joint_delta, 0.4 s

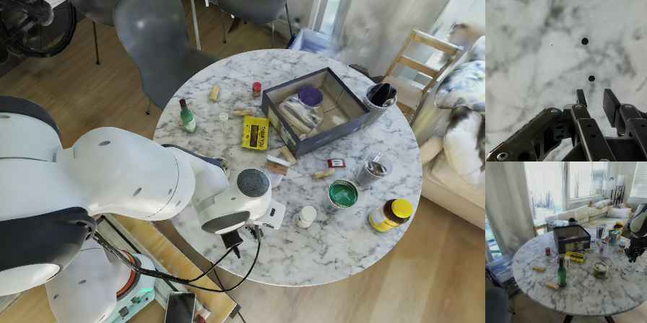R joints -20 2 -7 -158 0 160 -1, 348 -180 50, -1 0 -100, 45 89 -1, 25. Camera 161 -306 933, 35 29 -89, 64 -77 0

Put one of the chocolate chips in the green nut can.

R504508501490506519499499
